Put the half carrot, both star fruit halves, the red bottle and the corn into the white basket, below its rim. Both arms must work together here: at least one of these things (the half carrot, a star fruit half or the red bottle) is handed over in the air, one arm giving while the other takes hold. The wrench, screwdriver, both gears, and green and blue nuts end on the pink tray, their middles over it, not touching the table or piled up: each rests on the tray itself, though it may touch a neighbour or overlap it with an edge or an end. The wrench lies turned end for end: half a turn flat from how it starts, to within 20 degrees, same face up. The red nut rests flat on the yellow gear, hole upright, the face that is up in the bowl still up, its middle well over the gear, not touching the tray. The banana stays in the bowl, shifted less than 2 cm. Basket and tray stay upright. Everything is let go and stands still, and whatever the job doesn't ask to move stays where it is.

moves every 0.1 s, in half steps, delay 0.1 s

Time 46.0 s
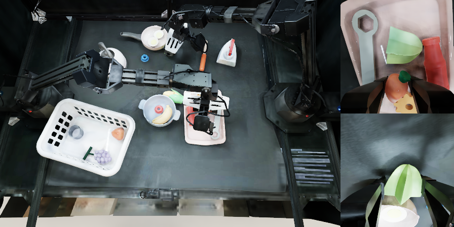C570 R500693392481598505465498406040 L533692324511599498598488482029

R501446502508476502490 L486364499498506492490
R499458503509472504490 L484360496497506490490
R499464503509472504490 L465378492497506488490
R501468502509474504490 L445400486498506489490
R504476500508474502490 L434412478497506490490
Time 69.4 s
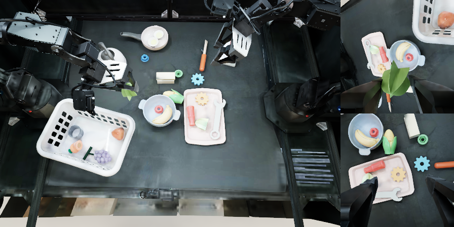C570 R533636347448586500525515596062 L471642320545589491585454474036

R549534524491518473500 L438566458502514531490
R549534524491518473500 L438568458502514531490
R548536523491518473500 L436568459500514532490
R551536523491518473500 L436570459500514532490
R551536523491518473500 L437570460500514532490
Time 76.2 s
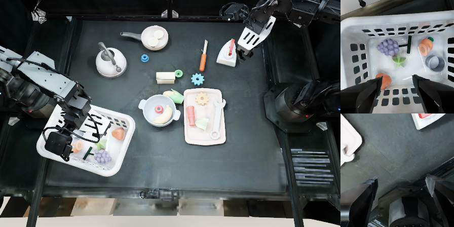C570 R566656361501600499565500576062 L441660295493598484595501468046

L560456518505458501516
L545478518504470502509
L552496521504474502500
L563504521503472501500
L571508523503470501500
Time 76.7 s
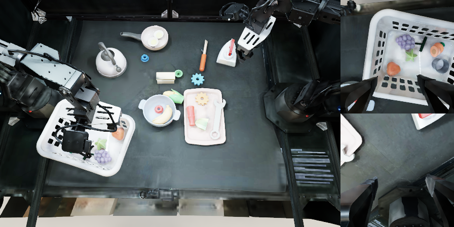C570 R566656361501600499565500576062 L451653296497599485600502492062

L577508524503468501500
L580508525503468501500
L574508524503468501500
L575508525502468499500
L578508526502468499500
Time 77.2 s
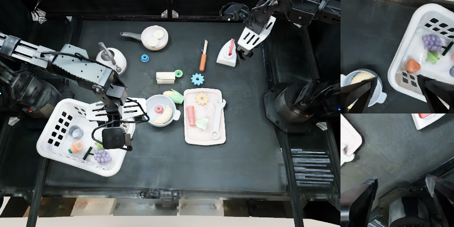C570 R566656361501600499565500576062 L468655299500599486599502515062

L576506527502468499500
L578506526502468499500
L578506526502466499500
L573504526499468498500
L575504528499468498500
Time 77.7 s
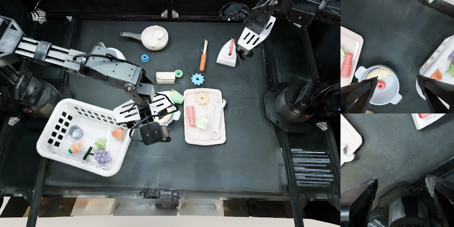C570 R566656361501600499565500576062 L485657302505599487593501538062

L579504528499468498500
L575502528499468498500
L576502530501468497500
L577500529501468497500
L574498531501470497500
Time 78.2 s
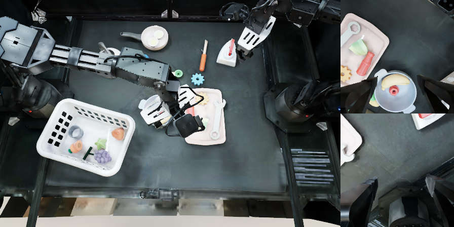C570 R566656361501600499565500576062 L502659305508599488581500558062

L574498531499470498500
L577500532498470497500
L579502532498470497500
L578508533498464497500
L572516532497460495500
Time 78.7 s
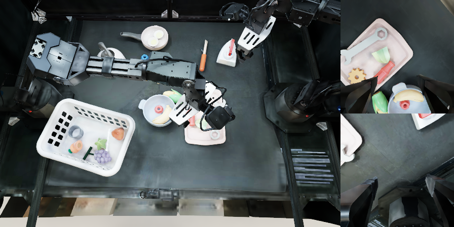C570 R566656361501600499565500576062 L519663308512599489567501575062

L547510525498470497500
L527516522500474496500
L510522517500476496500
L506528518498476497500
L502512515498482497500
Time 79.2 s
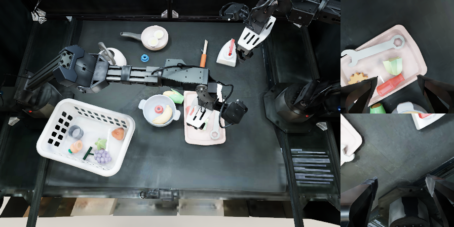C570 R566656361501600499565500576062 L528671309515598490549502587062

L502498515500490496500
L502492515501494495500
L503490512501496495500
L503490512500496496500
L502490511
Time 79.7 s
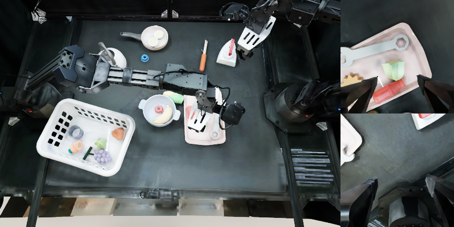C570 R566656361501600499565500576062 L529677309516598490544502590062

L500492512
L500494512
L499492510
L497490511
L497488511
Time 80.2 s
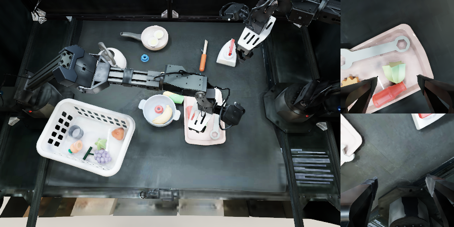C570 R566656361501600499565500576062 L529679309517598490544502590062

L497486511
L497486511
L497486511
L497486511
L497486511
L497486511
L499484510
L500482512
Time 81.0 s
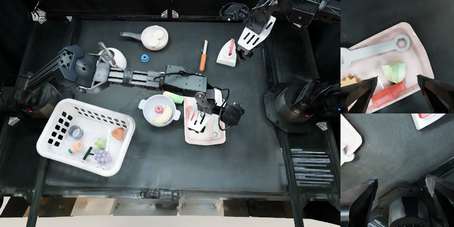C570 R566656361501600499565500576062 L529680310516598490544502590062

L501480509
L500482504
L500482504
L503482505
L503482505
L502482503
L502482503
L503482505
L502482503
L503482505
L503482505
L503482505
L503484505
L502484503
L502484503
L504506500
L509524499
L508528498
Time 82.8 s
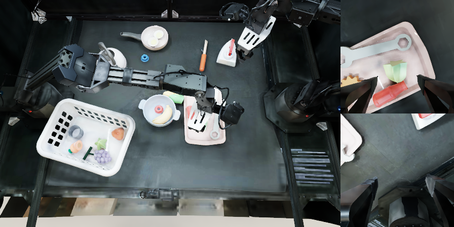C570 R566656361501600499565500576062 L529680310517598490543502590062

L505534497
L503544498
L503544498
L501540497
L501532497
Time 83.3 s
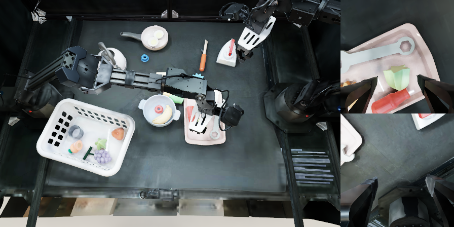C570 R566656361501600499565500576062 L531685310519598490543501590062

L500532496
L500532496
L500534496
L500530496
L500524496
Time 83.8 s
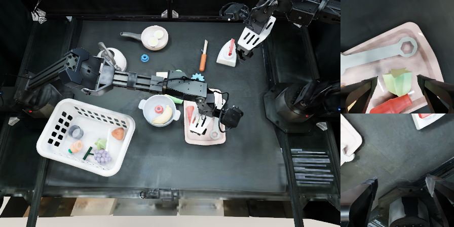C570 R566656361501600499565500576062 L532689310518598490542501591062

L497518495
L497514495
L497514495
L497514495
L497514495
L497514495
L497514495
L497514495
L497512495
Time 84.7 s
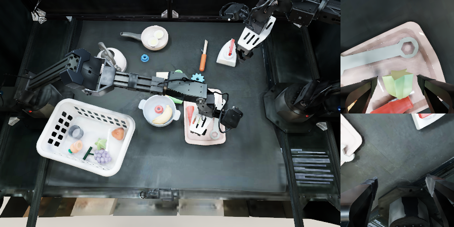C570 R566656361501600499565500576062 L532690310518598490542501591062

L497512495
L497512495
L497512495
L497512495
L497512495
L497512495
L497512495
L497512495
L497512495
L497512495
L497512495
L497512495
L497512495
L497512495
L497512495
L496516493
L495520491
L495518491
L495514491
L496512493501500502460
L496510493501500502460
L496510493501500502460
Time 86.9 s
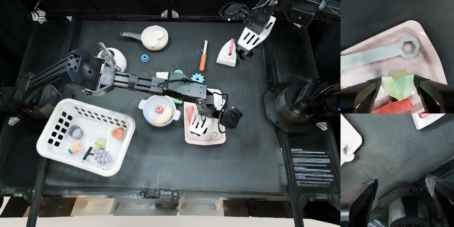C570 R566656361501600499565500576062 L532691310518598490542502591043

L498510492501502502463
L498510492501502502463
L498510492501502502464
L498510492
L498510492
L498510492
L498510492
L496510493
L498508492
L499508494
L497508495
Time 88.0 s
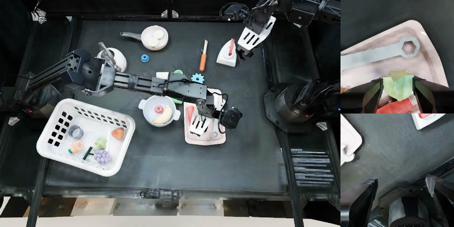C570 R566656361501600499565500576062 L532691310518598490542501591037

L500476488
L503446485501504502490
L481422483503516501490
L459414489504526500490
L440416493505524497490
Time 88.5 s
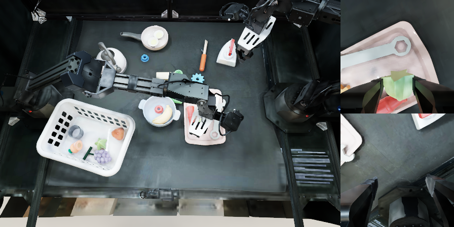C570 R566656361501600499565500576062 L529686308514599491547501588037

L431422497504518495490
L426434497502516496490
L447452496502512496490
L445456497503514498490
L435456496503516498490
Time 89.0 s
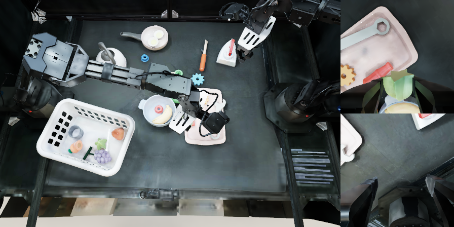C570 R566656361501600499565500576062 L516675307513599492558499582037

L425450495503520498490
L444460496501514497490
L444462496502514499490
L433464497503516501490
L424456496504520500490
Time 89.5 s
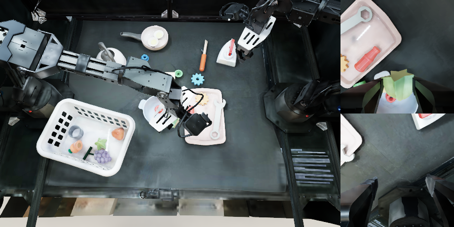C570 R566656361501600499565500576062 L502668306512599493567497574037

L441466495502516499490
L441470498503514501490
L430470499503516501490
L421462495503520501490
L440470496501514502490
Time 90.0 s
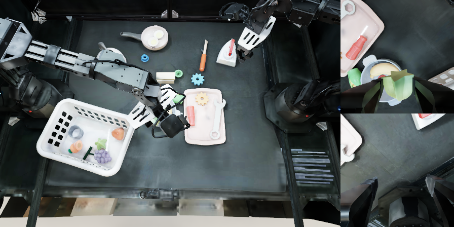C570 R566656361501600499565500576062 L488661306511599494575495566036

L441474498502514503490
L430474499504516502490
L419468496504520502490
L440478496504516502490
L440480496502514503490
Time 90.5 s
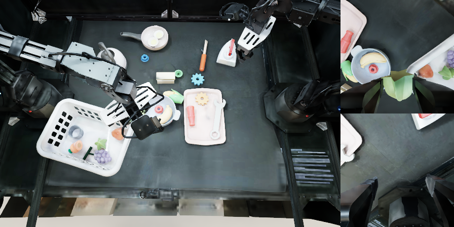C570 R566656361501600499565500576062 L474654305510599495583495556036

L432478498503516505490
L421472495502520503490
L441482498502514503490
L439482499502514503490
L430482499503516505490
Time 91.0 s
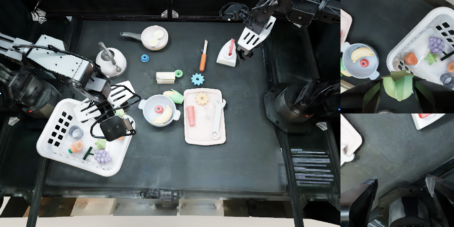C570 R566656361501600499565500576062 L461647304509600495588494546036

L421476495503520505490
L440484496503516505490
L438494497504518507490
L429498498504522507490
L416498496505526509490
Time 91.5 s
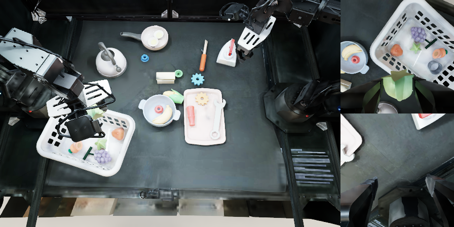C570 R566656361501600499565500576062 L447641303507600496594495535036

L442502497504518507490
L460536498504520507490
L468568500505524509490
L469582499505526509490
L478586499504524507490
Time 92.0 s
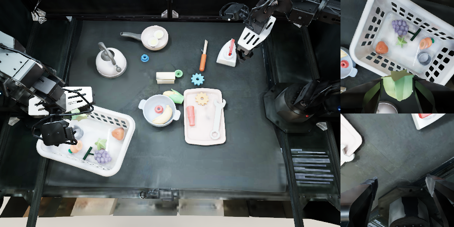C570 R566656361501600499565500576062 L436646303504600498598496519036

L488592500504520507490
L496596500504520507490
L496574500504514507490
L494574501504514507490
L494584501504518507490
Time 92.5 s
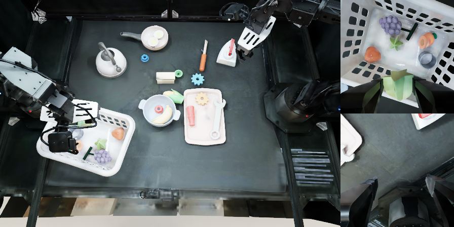C570 R566656361501600499565500576062 L435661303503600499600497505036

L494592501505518509490
L494590501502512508490
L493584504502506508490
L493566504501502506490
L490556506503500505490
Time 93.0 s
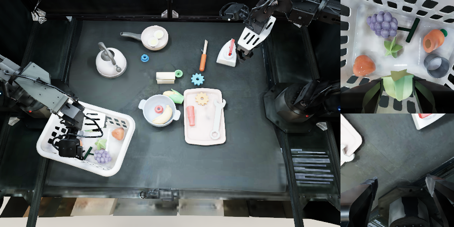C570 R566656361501600499565500576062 L435677303502600499600498495036

L490550503
L489548504501500506490
L489542504501500506490
L490536506501500506490
L490526506503500505490
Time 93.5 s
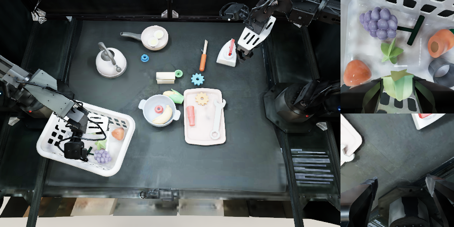C570 R566656361501600499565500576062 L435684303502600499600498495036

L490526506503500505490
L490528506503500505490
L490530506503500505490
L489530504501500506490
L489524504501500506490
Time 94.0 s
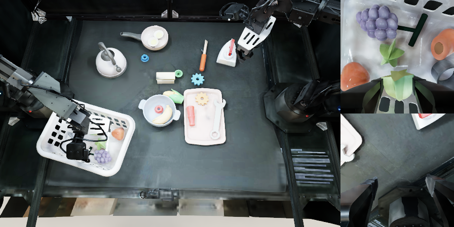C570 R566656361501600499565500576062 L436687303502600499600498495036

L488518507504500507490
L488516507504500507490
L488514507503500505490
L487512505
L489512504
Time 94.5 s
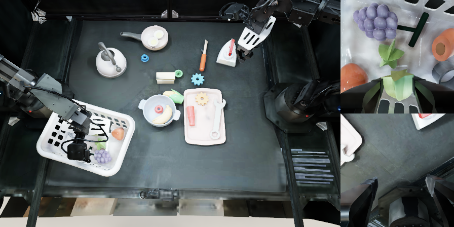C570 R566656361501600499565500576062 L435688303502600500600498495036

L487512505501500506490
L490512506
L490512506
L490512506
L490512506
L490512506
L490510506
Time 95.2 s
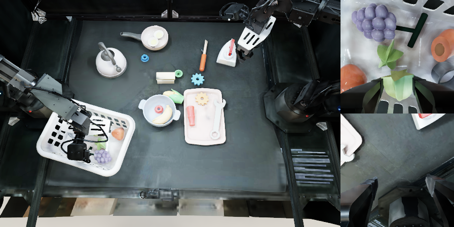C570 R566656361501600499565500576062 L435689303501600500600499495036

L496506505
L498504504
L498502504
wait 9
L500500500500500500514
L502500499500500500512
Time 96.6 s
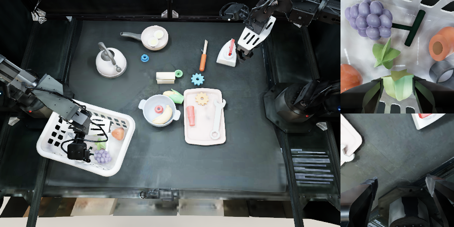C570 R566656361501600499565500576062 L434690303499600500600501495037

L502500499500500500510
hold
hold
hold
L502470499
L500438500
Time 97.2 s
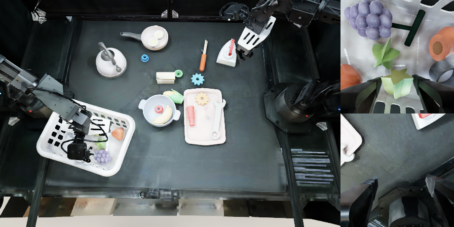C570 R566656361501600499565500576062 L434690304499600501600501495047

L505406497
L509390495
L510376497495498496500
L510368497492496498500
L536378507490496499495
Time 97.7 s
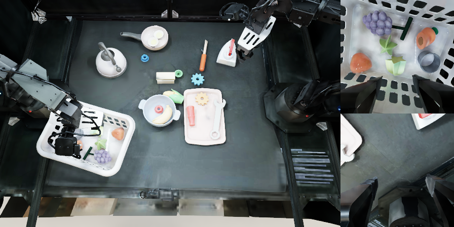C570 R566656361501600499565500576062 L433670304498600500600502495047

L562394515490496499495
L580434522490496499500
L585470522493496500500
L587488521493496500500
L559492514
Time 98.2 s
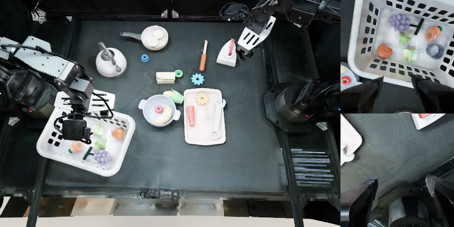C570 R566656361501600499565500576062 L447655308496600494600503497043

L559494514
L569498515496500498500
L583498519494498497500
L559496514495498496500
L560496516495498496500
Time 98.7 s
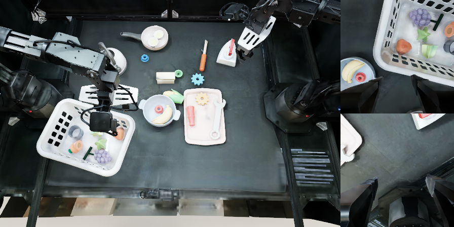C570 R566656361501600499565500576062 L460656312496599491600504498043

L571496514495500496500
L584498520495498499500
L560494516
L560494516496498498500
L569492515495498496500
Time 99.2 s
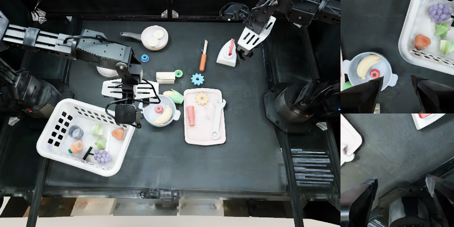C570 R566656361501600499565500576062 L473658316495599488600505499043

L582494521494498497500
L558492517495498496500
L560492518495498496500
L570490517495500496500
L582492521495498496500
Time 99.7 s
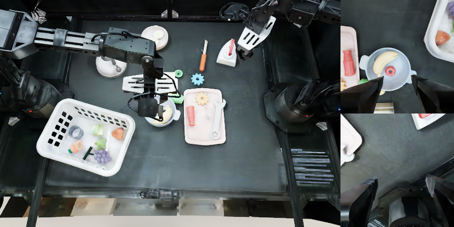C570 R566656361501600499565500576062 L487660320494599485600506500043

L557488515497498495500
L558486517495498496500
L570486517495500496500
L580490522495500496500
L556486516497500495500
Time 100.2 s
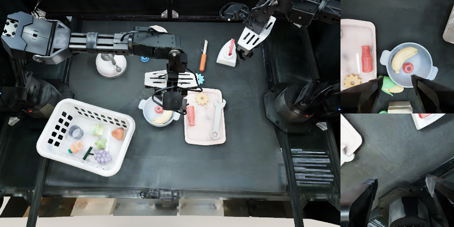C570 R566656361501600499565500576062 L501662324493598482600507501043

L557486518496498493500
L568490518494498494500
L578496522495498496500
L553488515497498495500
L531504510497498495500
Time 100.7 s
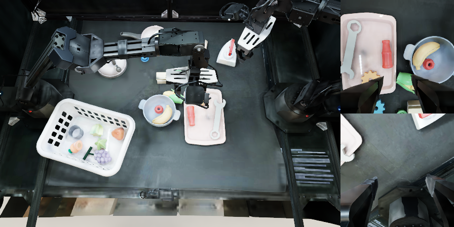C570 R566656361501600499565500576062 L515666328492598480600508501043

L524514502496498493500
L522522501494498494500
L520516502496498493500
L518502503496498493500
L512498500498500492500
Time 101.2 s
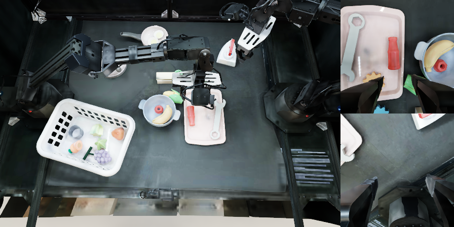C570 R566656361501600499565500576062 L519674329492597477600509503043

L508494498499500494500
L506492494500500493500
L503490494499500494500
L505488493500500493500
L504480491500502493500
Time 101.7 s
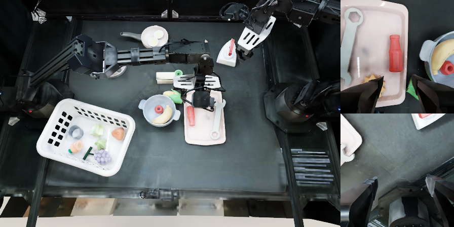C570 R566656361501600499565500576062 L519680329492597476599510504043

L504478491500502493500
L504472491500502493500
L507466491499502491500
L507462491499502491500
L506460490499502491500
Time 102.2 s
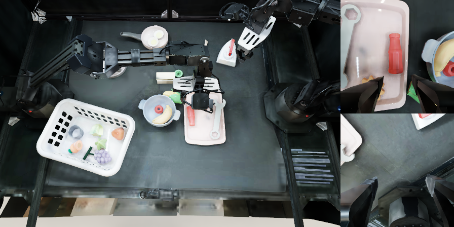C570 R566656361501600499565500576062 L519683329491597476599510504043

L506460490499502491500
L506460490499502491500
L506458490499502491500
L506458490499502491500
L507456491499502491500
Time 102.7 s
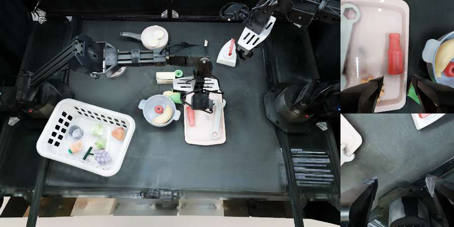C570 R566656361501600499565500576062 L519684329491597476599510504043

L508456490501502490500
L507456491501502490500
L507456491499502491500
L508454493501502490500
L508454490501502490500
L508454493501502490500
L507454491499502491500
L507454491499502491500
L507454489499502491500
L508454490501502490500
L510454489501502490500
L509454492501502490500
L509454492501502490500
L511454491500502488500
L511454491500502488500
L508454490499502491500
